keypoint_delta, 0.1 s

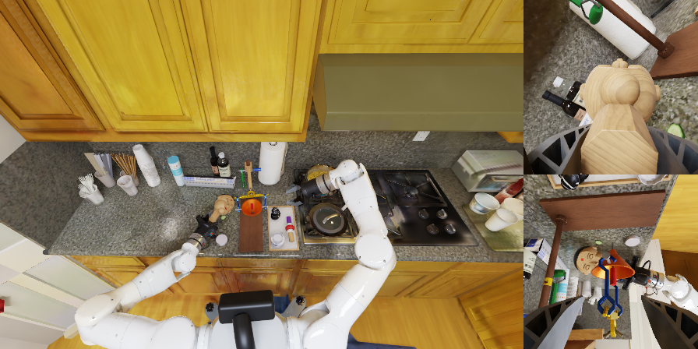R 106 824 611, -80 59 5, -7 -1 -100, 52. L -259 1010 640, 32 22 92, 44 82 -36, 42. Camera 1111, -1 74 68, 100 1 0

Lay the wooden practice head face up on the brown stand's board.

R500500500500500496501500504 L516512475496451513525526484
